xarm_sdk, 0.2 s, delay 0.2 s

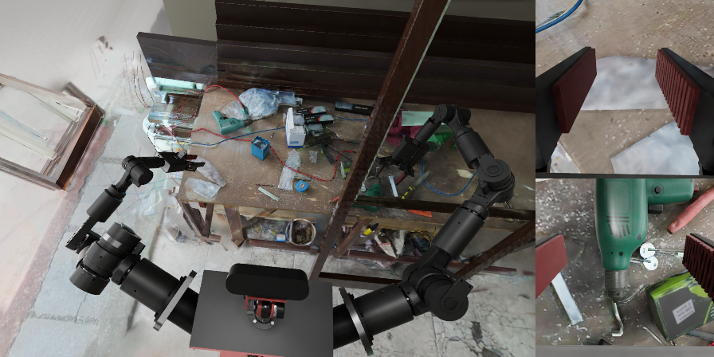R 534 -471 149, -23 21 -95, 23 96 15, 84. L 578 367 91, 54 -43 -72, -63 -78 0, 46. Camera -127 1 1255, 48 3 -87, 9 -100 2
right.set_servo_cartesian([533.6, -470.8, 149.1, 171.0, -15.5, 168.9])
right.set_gripper_position(837)
left.set_servo_cartesian([577.9, 366.6, 91.1, -179.9, -43.8, -39.0])
left.set_gripper_position(453)

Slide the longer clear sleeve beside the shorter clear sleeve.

right.set_servo_cartesian([533.6, -470.5, 149.2, 170.9, -15.5, 168.9])
right.set_gripper_position(846)
left.set_servo_cartesian([572.4, 391.6, 137.4, -180.2, -35.6, -46.7])
left.set_gripper_position(848)
